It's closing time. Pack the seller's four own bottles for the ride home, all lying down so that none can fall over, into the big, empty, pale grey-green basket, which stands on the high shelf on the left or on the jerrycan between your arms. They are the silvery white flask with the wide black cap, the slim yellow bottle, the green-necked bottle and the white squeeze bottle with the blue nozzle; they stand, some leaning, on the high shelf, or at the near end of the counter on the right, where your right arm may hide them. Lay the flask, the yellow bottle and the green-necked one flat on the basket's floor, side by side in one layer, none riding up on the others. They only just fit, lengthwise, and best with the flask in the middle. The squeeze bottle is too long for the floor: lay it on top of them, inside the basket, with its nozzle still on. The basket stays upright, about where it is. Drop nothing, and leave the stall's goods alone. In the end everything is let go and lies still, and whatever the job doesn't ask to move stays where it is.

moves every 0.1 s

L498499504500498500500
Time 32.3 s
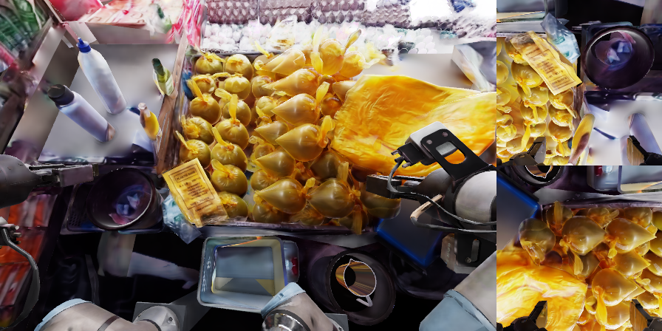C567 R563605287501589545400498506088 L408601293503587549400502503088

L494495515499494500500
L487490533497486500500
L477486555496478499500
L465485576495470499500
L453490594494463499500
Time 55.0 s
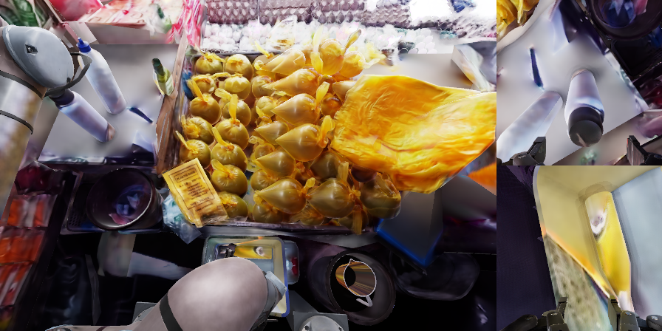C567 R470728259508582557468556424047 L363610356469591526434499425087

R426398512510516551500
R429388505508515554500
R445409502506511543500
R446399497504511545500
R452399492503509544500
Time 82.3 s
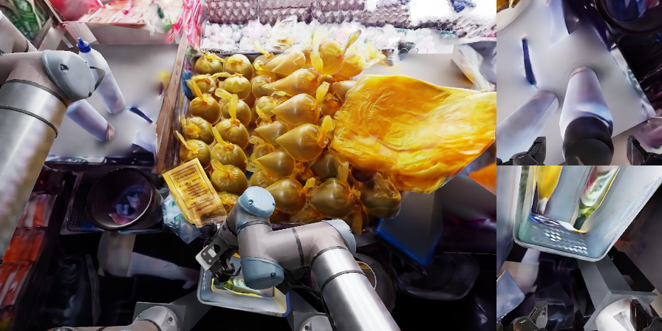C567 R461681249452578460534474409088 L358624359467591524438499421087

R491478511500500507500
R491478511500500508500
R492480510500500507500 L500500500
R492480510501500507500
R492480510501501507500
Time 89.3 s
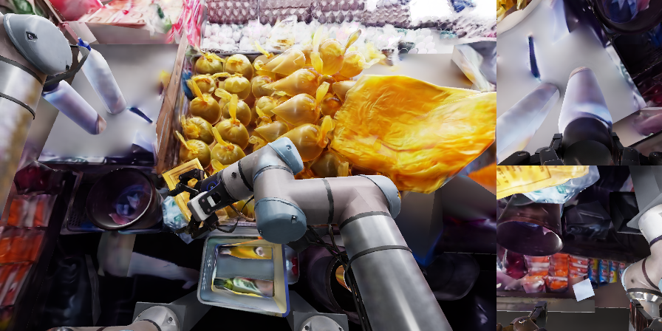C567 R446633276414544473530500405088 L358611359467591523439498421055

L499497500
L499497500
L499498500
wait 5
L502500500500501500490
L506500498499504500490
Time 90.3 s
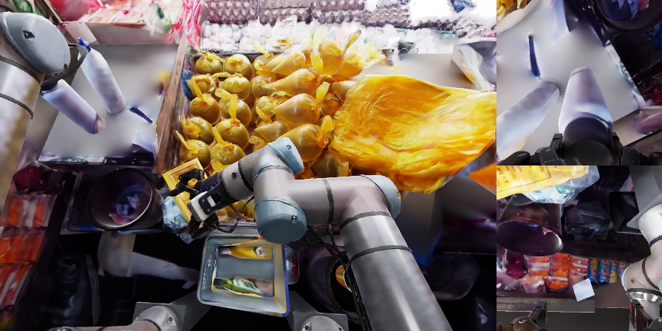C567 R446633276414544473530500405088 L358610359466591524439498421055

L513499494498508499490
L522499489496513499490
L531499483494519499490
L539498477492524498490
L546497471491529498490
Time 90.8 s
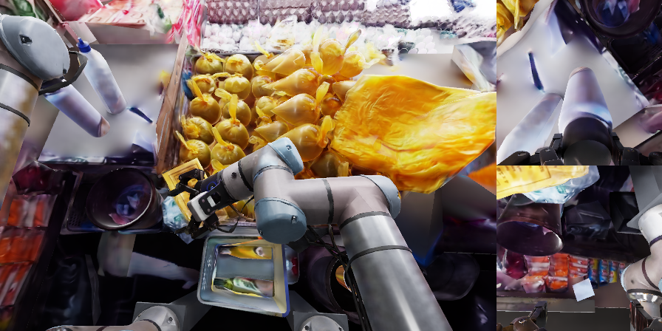C567 R446633276414544473530500405088 L364609356471592525428496431055

L553497465490534498490
L559497459490539498490
L563497453490543498490
L567498447490547497490
L569499442490550497490
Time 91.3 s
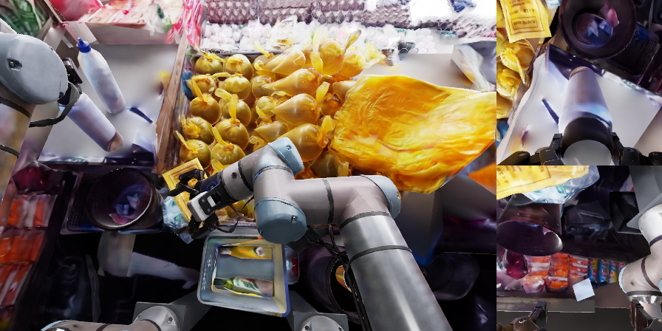C567 R446633276414544473530500405088 L382607344483595525406493466055

L570500437491553497490
L569501432492555497490
L568502428493556496490
L566504425494557496490
L564505423495558495490
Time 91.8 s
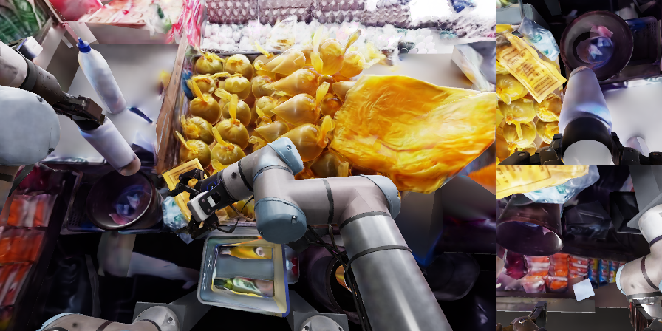C567 R446633276414544473530500405088 L403606324501598522403495523055

L561507422496558495490
L557508421497557495490
L553509422499556494490
L549510423500554494490
L544511425501551493490
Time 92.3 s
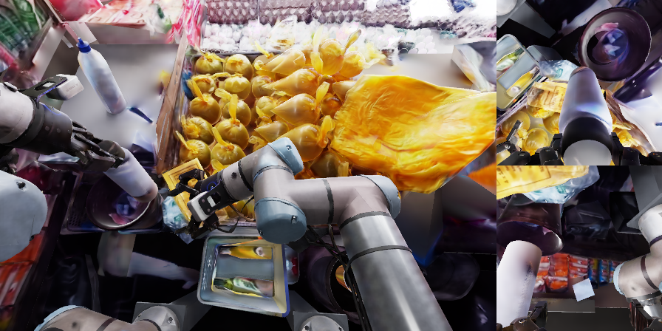C567 R446633276414544473530500405088 L420608301517597515432501574055

L540511429501548493490
L535511433502545493490
L530511438502542493490
L526511444502537494490
L521510451502533494490
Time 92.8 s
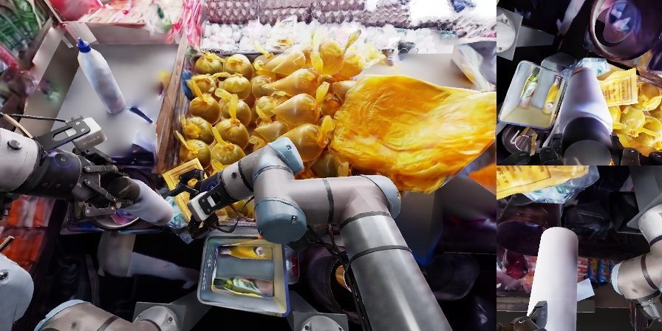C567 R446633276414544473530500405088 L431611282529596506472502596055

L518509459502527495490
L514508467502522496490
L510506476501516497490
L506505485500510498490
L504504491500506499490
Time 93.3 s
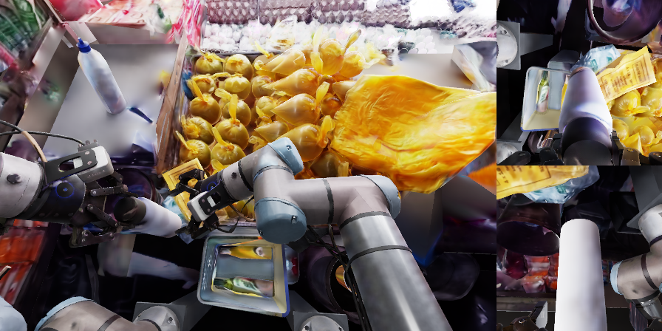C567 R446633276414544473530500405088 L435612273533594502493500600055

L502503495
L502503497
L501502498
L501502499
hold
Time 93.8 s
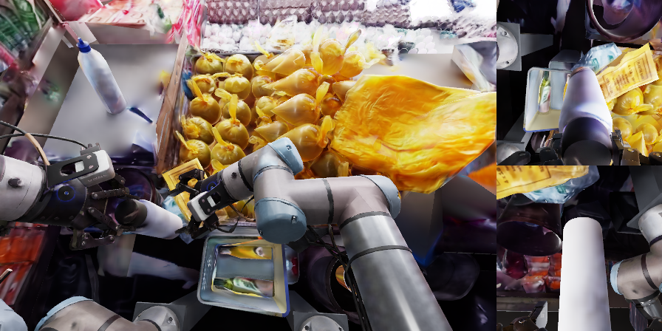C567 R446633276414544473530500405088 L435613272534594501496500600055

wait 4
R495503499
R490507498
R485510496
R482512496
R480513495
R482511496
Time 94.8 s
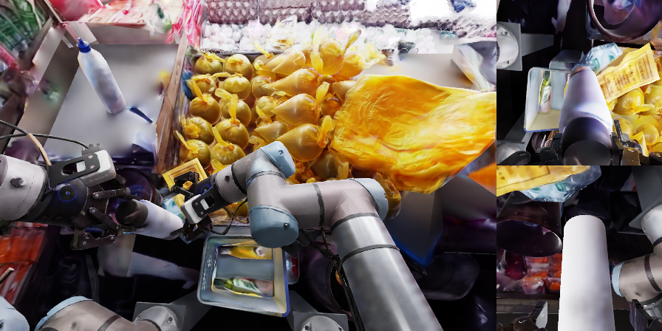C567 R442636275414544473530501405088 L435613272534594501496501600055

R482511495
R481511495
R480511494
R479511494
R481510494
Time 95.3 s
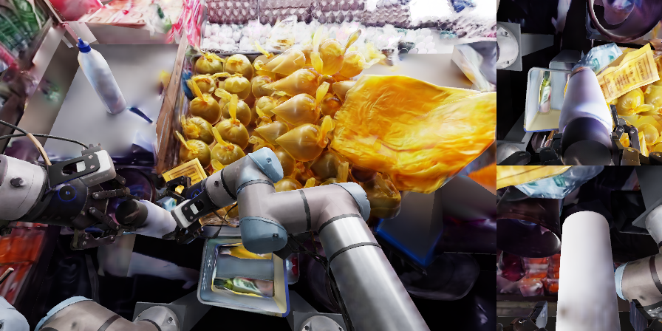C567 R436639273414544473530501405088 L435613272533594501496500600055

R484509495
R488507496
R492505497
R495503498
R497502499500501500460
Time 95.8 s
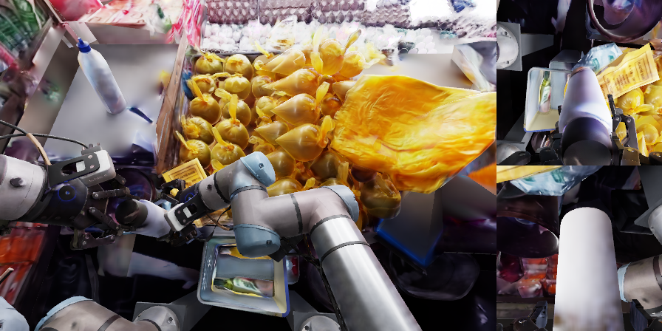C567 R432640272414544473530501405088 L435613272533594501496500600055

R498502499500501500460
R498501499500500500460
hold
R499500499500500500460
R500500499500500500460
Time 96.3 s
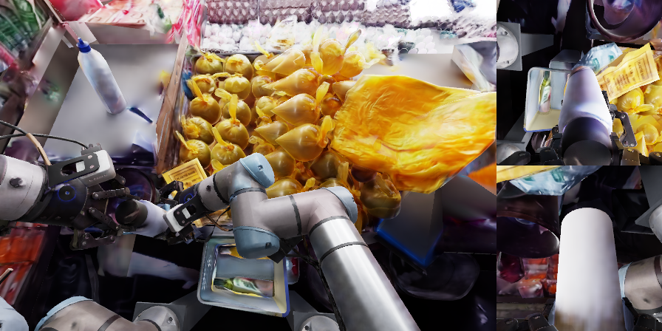C567 R432641272414544473530501405072 L435613272534594501496500600055

R500500500500500500460 L500500500500500500533
R500500500500500500460 L500499500500500500533
L499497500500500500533
L498494500500500500533
L496490500499500500528
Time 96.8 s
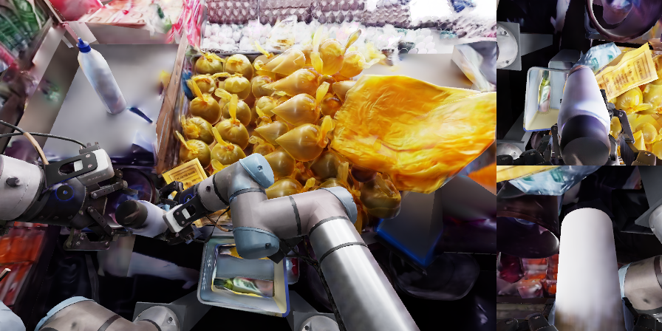C567 R432641272414544473530501405072 L435612272534594502496500600082

L495487499499500500511
L495485499
L495485499
L495485499
L495486499
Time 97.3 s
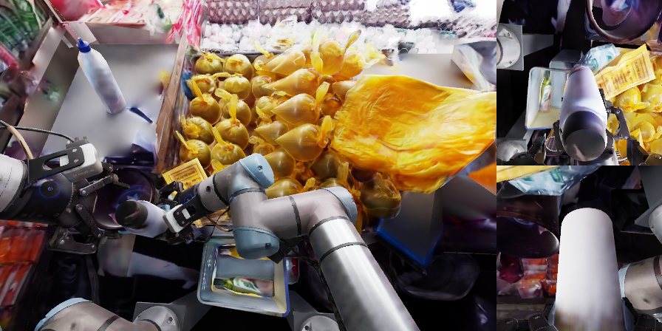C567 R432641272414544473530500405072 L434607272534594501496500600087

L495487500
L496489500
L496490500
L496491499
L497492499
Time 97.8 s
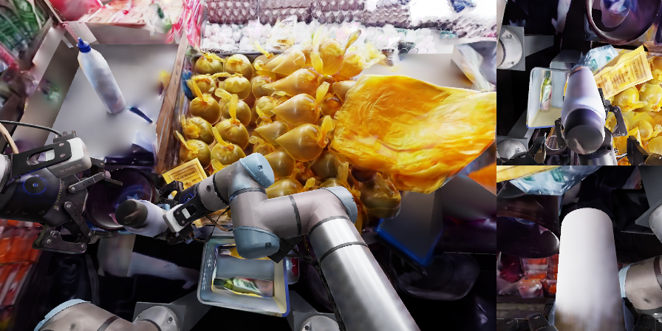C567 R432641272414544473530501405072 L433603272534594501496500600087

L497493499
L497494499
L498495499
L498496499
R500496499 L499492499
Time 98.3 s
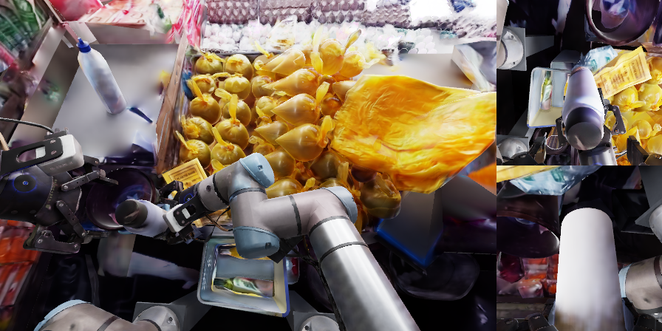C567 R432641272414544473530501405072 L432601272534594501496500600087

R500491499 L499487500
R500491499 L499489500
R500491500 L500492500
R500494500 L500496499
R500496500
